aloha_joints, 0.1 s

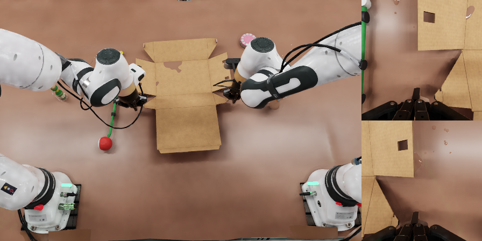R joints 22 14 18 -140 0 155 37, 361 -197 44, -2 6 -100, 6 -100 -6, 0. L joints -28 10 -14 -148 -1 159 -45, 331 220 43, -1 -6 -100, 6 -100 6, 0. Camera -121 20 1020, 37 1 -93, -1 -100 -1
[-0.484, 0.175, -0.251, -2.578, -0.020, 2.771, -0.783, 0.00, 0.386, 0.250, 0.311, -2.451, 0.000, 2.705, 0.639, 0.00]

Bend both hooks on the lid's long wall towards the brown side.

[-0.500, 0.201, -0.250, -2.549, 0.000, 2.785, -0.817, 0.00, 0.408, 0.257, 0.309, -2.444, -0.016, 2.726, 0.676, 0.00]
